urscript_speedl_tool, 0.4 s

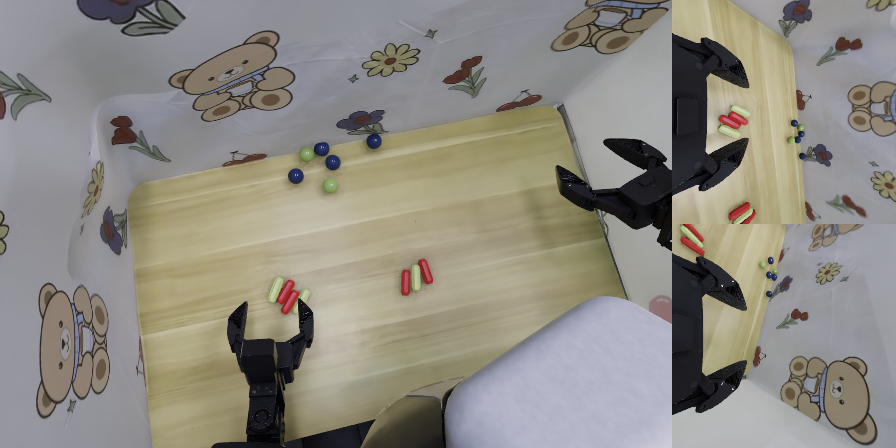R 408 714 284, -38 56 74, 88 -2 47, 92. L -116 862 51, -6 57 82, 100 2 6, 92. Camera 956, 0 98 22, 100 0 0

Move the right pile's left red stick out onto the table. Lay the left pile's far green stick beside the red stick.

speedl(in_tool([-0.045, -0.090, 0.012, -0.07, -0.16, 0.07]), a=5) # right
rq_move(24) # right
speedl(in_tool([-0.036, -0.027, 0.019, -0.33, -0.35, 0.23]), a=5) # left
rq_move(118) # left
